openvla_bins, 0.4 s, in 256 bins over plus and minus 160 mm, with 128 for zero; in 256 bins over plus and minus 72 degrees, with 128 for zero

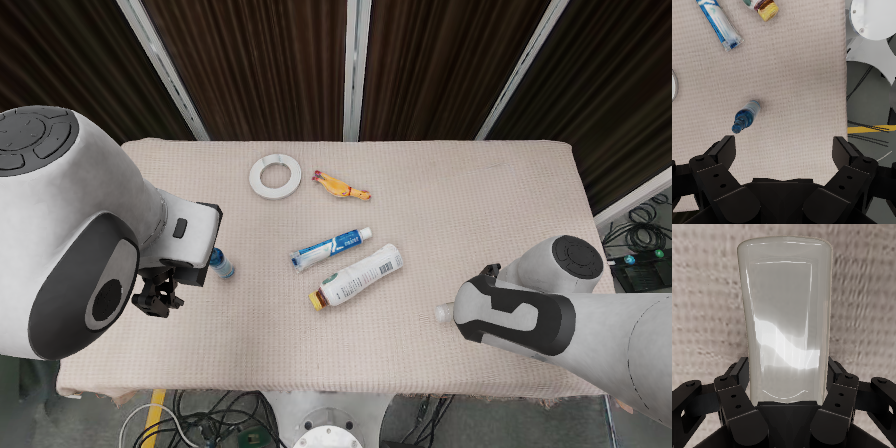R 328 178 817, -1 41 91, 16 90 -40, 63. L -222 69 555, -3 39 92, -13 91 -39, 85. Camera 841, 1 -41 -91

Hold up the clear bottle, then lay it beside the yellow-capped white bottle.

128 128 128 128 128 128 48 128 128 128 128 128 128 255
